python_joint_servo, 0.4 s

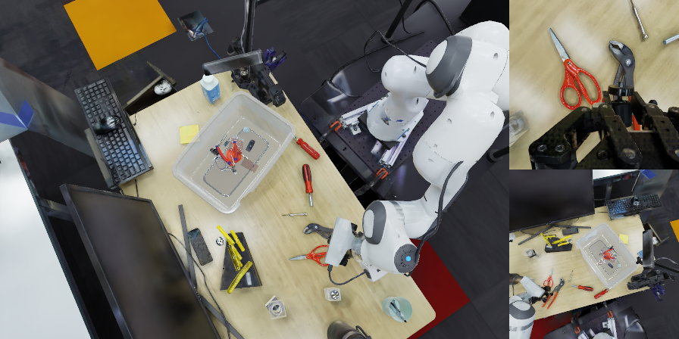R joints 40 16 -12 -133 -25 143 -73, 461 188 105, 9 -31 -95, -86 -51 8, 29. Camera 719 84 1252, -18 -22 -96, -77 64 0
arm.servo_j([0.699, 0.278, -0.205, -2.325, -0.434, 2.490, -1.278])
arm.gripper.move(0.029)

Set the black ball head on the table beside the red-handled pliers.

arm.servo_j([0.781, 0.429, -0.165, -2.161, -0.343, 2.460, -1.197])
arm.gripper.move(0.000)
